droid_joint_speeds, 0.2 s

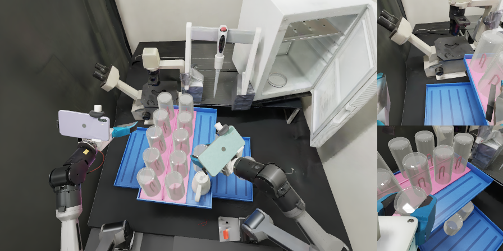R joints 43 48 -67 2 59 134, 221 -69 296, 63 50 -60, 65 -76 4, 57. L joints 12 52 -71 -17 50 154, 356 246 337, 87 -19 -44, -22 -98 0, 116. Camera -124 -20 993, 56 -1 -83, -4 -100 -1

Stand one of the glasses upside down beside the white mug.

[0.09, -0.02, 0.00, -0.10, -0.03, 0.11, 0.39, 0.00, 0.00, 0.00, 0.00, 0.00, 0.00, 0.00]
